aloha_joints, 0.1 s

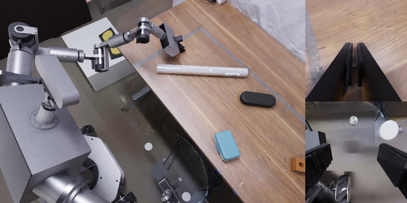R joints 119 -90 -58 -78 11 52 -9, 481 -411 -457, 23 0 -97, -3 -100 0, 72. L joints -18 87 -70 -63 -10 86 -17, 904 129 20, 59 -27 -76, -41 -91 0, 7. Base. Camera 395 -326 890, 22 31 -92, 82 -58 0
[-0.321, 1.515, -1.222, -1.101, -0.173, 1.502, -0.295, 0.09, 2.070, -1.565, -1.006, -1.355, 0.187, 0.914, -0.155, 1.00, 0.000, 0.000, 0.000]

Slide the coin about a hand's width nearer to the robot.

[-0.299, 1.517, -1.221, -1.151, -0.164, 1.530, -0.306, 0.07, 2.070, -1.565, -1.006, -1.355, 0.187, 0.914, -0.155, 1.00, 0.000, 0.000, 0.000]
